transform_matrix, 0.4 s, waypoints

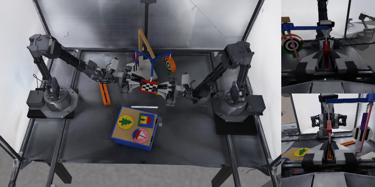R -3 -48 194, 11 99 12, 99 -11 -1, 4. L 3 9 236, -11 -99 1, -99 11 0, 11. Camera -742 4 1206, 57 1 -82, 3 -100 0
right matrix: -0.006 0.994 0.109 -0.003 -0.122 -0.109 0.987 -0.048 0.992 -0.007 0.122 0.194; gripper: 0.004
left matrix: 0.003 -0.994 -0.107 0.003 0.009 0.107 -0.994 0.009 1.000 0.002 0.009 0.236; gripper: 0.011

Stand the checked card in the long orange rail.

right matrix: -0.005 0.994 0.110 -0.005 -0.120 -0.110 0.987 -0.061 0.993 -0.008 0.120 0.193; gripper: 0.000
left gripper: 0.000
